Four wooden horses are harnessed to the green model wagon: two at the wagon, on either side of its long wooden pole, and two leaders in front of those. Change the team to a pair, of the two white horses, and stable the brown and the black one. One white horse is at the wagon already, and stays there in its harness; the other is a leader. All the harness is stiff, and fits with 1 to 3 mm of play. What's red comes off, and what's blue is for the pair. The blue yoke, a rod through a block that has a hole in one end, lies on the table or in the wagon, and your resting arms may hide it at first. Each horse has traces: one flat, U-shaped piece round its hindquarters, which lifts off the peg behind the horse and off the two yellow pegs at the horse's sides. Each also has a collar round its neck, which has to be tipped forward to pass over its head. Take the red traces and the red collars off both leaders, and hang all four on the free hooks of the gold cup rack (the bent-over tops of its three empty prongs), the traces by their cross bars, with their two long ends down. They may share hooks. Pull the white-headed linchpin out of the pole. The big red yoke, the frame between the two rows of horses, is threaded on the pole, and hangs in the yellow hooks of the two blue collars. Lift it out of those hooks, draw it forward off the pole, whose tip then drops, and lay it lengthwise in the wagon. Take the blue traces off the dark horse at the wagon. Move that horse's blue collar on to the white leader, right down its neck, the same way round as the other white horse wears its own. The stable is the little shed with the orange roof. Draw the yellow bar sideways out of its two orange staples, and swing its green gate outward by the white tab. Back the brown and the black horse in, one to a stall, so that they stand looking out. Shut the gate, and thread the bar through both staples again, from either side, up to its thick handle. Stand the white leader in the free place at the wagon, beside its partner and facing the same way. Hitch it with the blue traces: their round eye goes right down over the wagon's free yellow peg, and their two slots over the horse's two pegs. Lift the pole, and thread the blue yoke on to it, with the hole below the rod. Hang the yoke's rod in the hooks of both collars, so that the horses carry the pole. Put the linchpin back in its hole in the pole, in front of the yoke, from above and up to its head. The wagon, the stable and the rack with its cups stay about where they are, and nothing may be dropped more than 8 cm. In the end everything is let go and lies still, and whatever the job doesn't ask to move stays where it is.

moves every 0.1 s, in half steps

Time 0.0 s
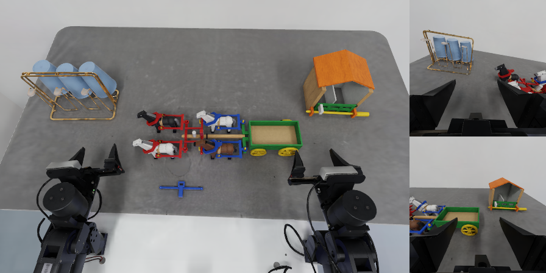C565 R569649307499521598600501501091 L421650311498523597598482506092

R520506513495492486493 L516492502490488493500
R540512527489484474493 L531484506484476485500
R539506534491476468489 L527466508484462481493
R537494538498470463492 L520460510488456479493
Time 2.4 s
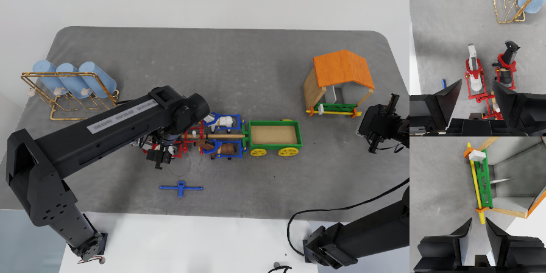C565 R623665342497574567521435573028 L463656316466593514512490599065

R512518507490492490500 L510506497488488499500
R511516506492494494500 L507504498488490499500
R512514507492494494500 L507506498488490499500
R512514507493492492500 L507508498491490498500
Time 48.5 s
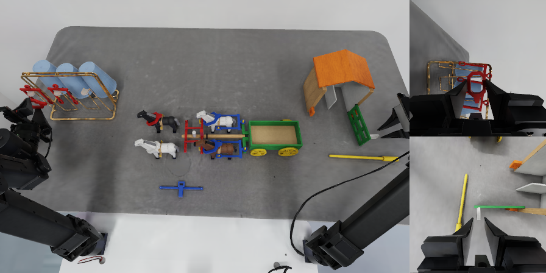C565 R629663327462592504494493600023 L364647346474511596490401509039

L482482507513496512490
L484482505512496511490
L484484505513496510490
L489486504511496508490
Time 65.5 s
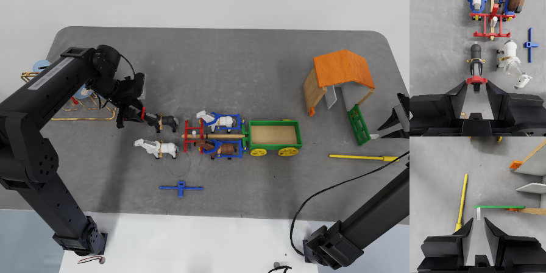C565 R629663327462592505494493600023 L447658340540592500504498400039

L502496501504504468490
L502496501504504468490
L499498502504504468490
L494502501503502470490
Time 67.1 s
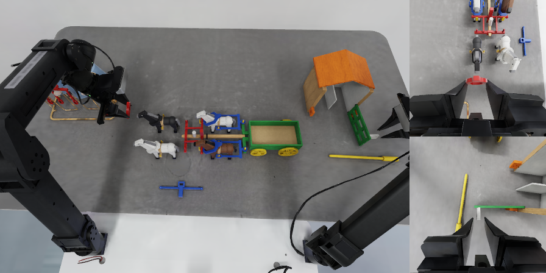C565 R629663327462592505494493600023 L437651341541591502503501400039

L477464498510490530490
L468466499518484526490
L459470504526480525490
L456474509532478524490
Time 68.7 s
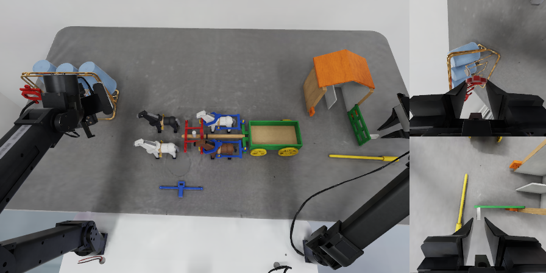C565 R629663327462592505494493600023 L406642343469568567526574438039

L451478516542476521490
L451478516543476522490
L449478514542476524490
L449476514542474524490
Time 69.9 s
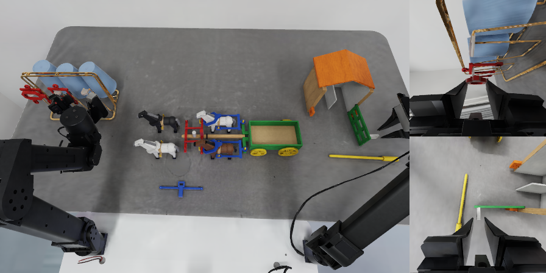C565 R629663327462592505494493600023 L385646347431510572507599492039

L481488496518488509490
L482488494517490508490
L482488494517490508490
L486488495514492505490
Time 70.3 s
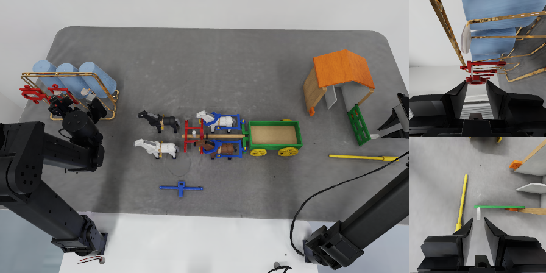C565 R629663327462592505494493600023 L383647347428503569502600498039

L492486494510494503490
L494484495509494502490
L495488494506496502490
L496488495504496501490
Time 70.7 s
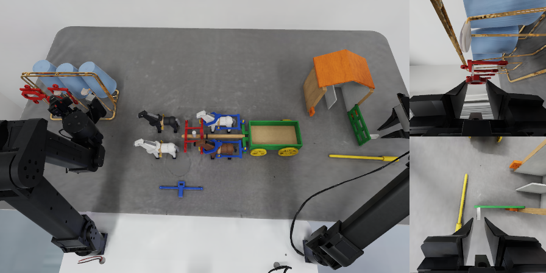C565 R629663327462592505494493600023 L382646347427501569501600500039

L496488495506496499490
L498492496
L498494499
L500496500
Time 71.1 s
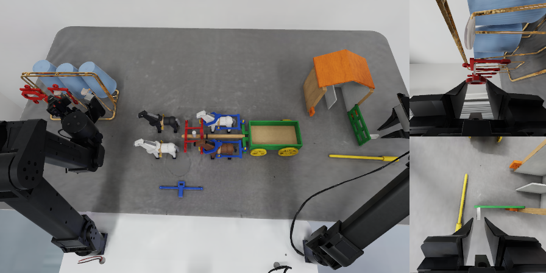C565 R629663327462592505494493600023 L382645347426500568501600502039

hold
hold
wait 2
L502498511
L499498522500498500490
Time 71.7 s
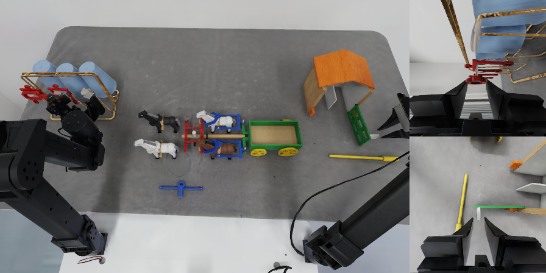C565 R629663327462592505494493600023 L382644348426499567501600504039

L500504517
L500508513
L501506516
L500506517
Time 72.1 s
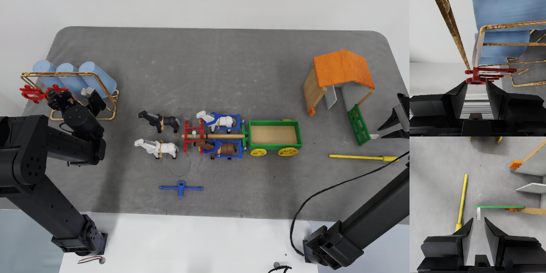C565 R629663327462592505494493600023 L382644351426499567501600504039

L500508513
L501508508
L501508506
L499514504
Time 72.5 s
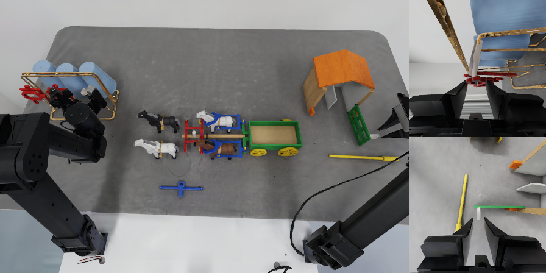C565 R629663327462592505494493600023 L382645353426499567501600503039

L500518503
L499512502
L500504500
hold
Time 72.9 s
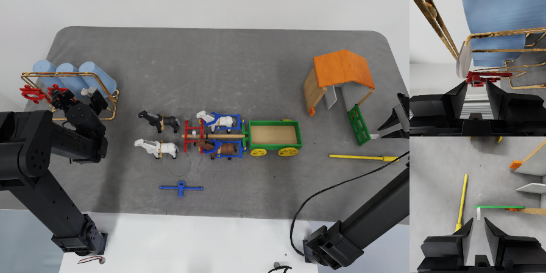C565 R629663327462592505494493600023 L382646353426499567501600503039

hold
hold
hold
L500502500499500502518
L500502500499500502518
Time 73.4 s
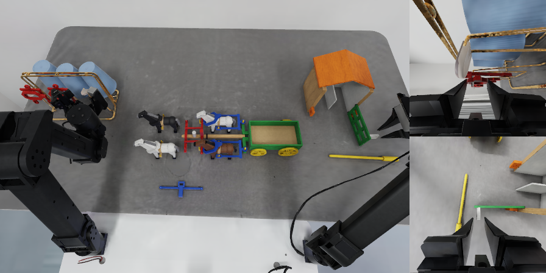C565 R629663327462592505494493600023 L382646353426499567501600503048

L500502500499500502513
hold
hold
hold
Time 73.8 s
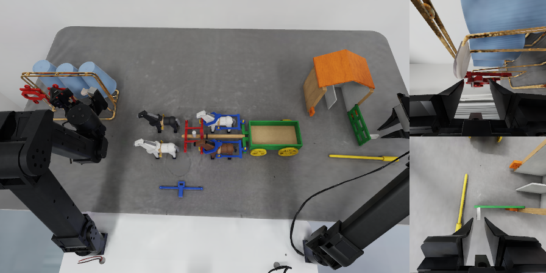C565 R629663327462592505494493600023 L382646353426499567501600502055

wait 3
L508500493
L516500485
L521498478
L520496477
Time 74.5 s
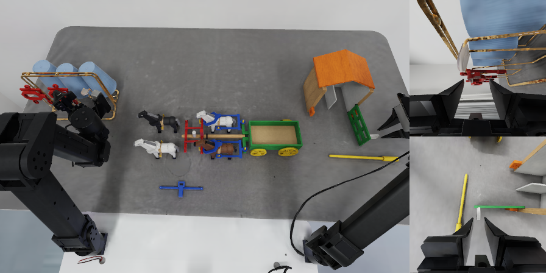C565 R629663327462592505494493600023 L385647350426499567501600502055

L511494468
L506492459500500497500
L526460469487506490500
L548432486475514484500
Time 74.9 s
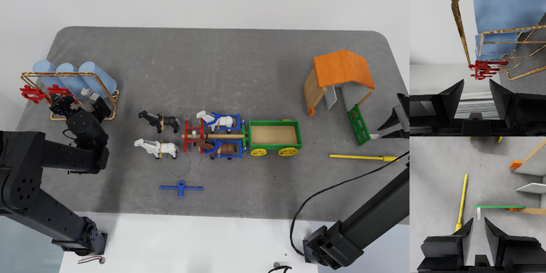C565 R629663327462592505494493600023 L389640345428503569504600499055

L559440495464520481500
L558466493457520480500
L560482493457520480496
L562484491458520479500
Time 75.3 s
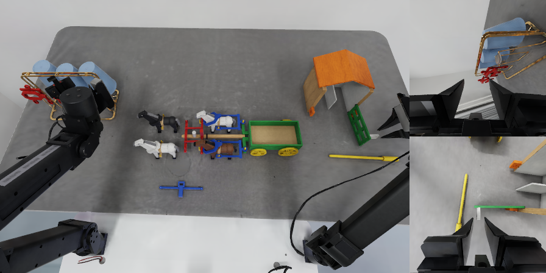C565 R629663327462592505494493600023 L400629344438526574514596477054

L562488491460520480500
L562490491461520478500
L561496489463520480500
L561498489463520480500
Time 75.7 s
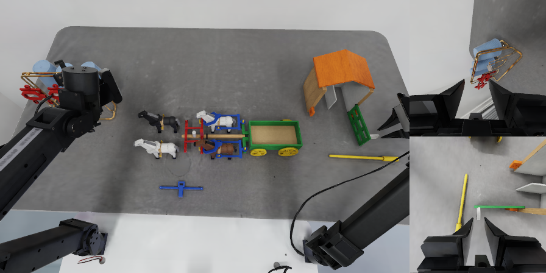C565 R629663327462592505494493600023 L412625344453550573520586454052

L563504490463520480495
L563506490464518478495
L562514487464518478495
L562516487464520478500
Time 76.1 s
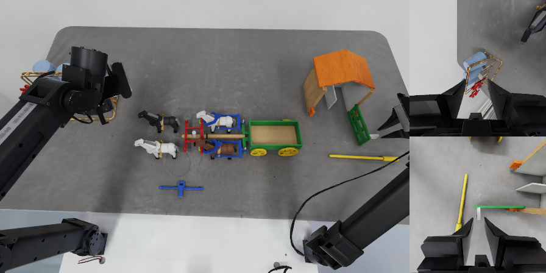C565 R629663327462592505494493600023 L423625344468570564523571434047

L564520488463520480500
L565522487463520480500
L565530487464520478500
L564534485464520478500
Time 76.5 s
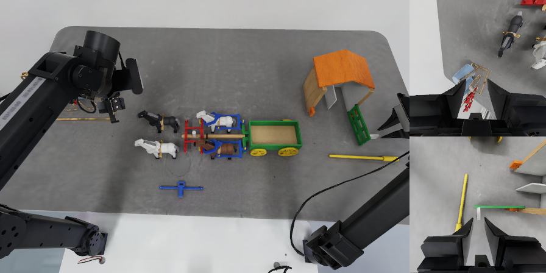C565 R629663327462592505494493600023 L435630343484585550522552417046

L565538487464520478500
L566542485464520478500
L566548485466520479495
L565550487466522479495
